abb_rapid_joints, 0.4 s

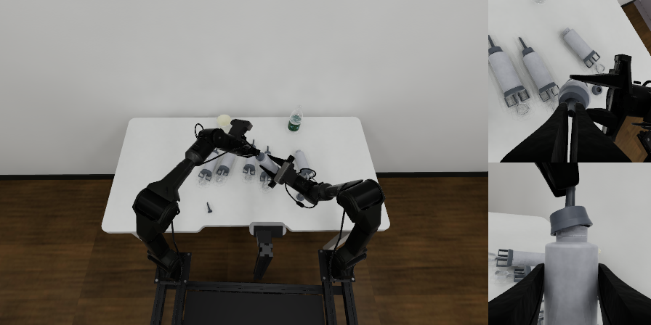R joints 27 104 -33 -26 -63 -10, 346 -47 193, 66 75 -9, 73 -61 31, 43. L joints -28 98 -88 -30 52 11, 348 3 270, 24 -62 -75, -54 -73 43, 5. Camera -164 45 1079, 50 -1 -87, -1 -100 0
T_ROB_R: MoveAbsJ [26.9,103.8,-32.6,-26.3,-63.4,-9.6], vmax, fine, tool0;
T_ROB_R: g_MoveTo 43.1;
T_ROB_L: MoveAbsJ [-28.4,98.1,-87.7,-30.4,52.1,10.8], vmax, fine, tool0;
T_ROB_L: g_MoveTo 5.2;

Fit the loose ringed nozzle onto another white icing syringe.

T_ROB_R: MoveAbsJ [27.1,103.8,-32.6,-25.8,-63.4,-9.7], vmax, fine, tool0;
T_ROB_R: g_MoveTo 30.4;
T_ROB_L: MoveAbsJ [-28.8,98.6,-86.7,-31.4,50.7,12.1], vmax, fine, tool0;
T_ROB_L: g_MoveTo 0.0;
